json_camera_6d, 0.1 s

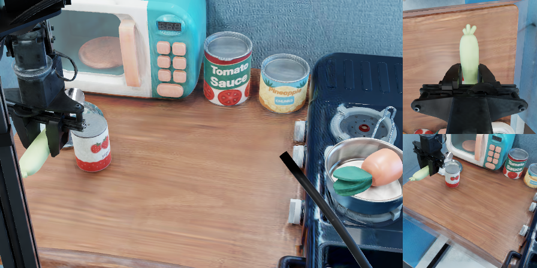R -172 6 722, -2 77 64, -96 -19 21, 21. Camera 590, 0 -74 -67
{"arm": {"position": [-0.172, 0.006, 0.722], "rotation": [-0.284, 0.612, -0.738, -0.959, -0.195, 0.207], "gripper": 0.021}}

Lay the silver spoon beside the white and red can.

{"arm": {"position": [-0.179, 0.011, 0.718], "rotation": [-0.109, 0.648, -0.754, -0.994, -0.078, 0.077], "gripper": 0.000}}
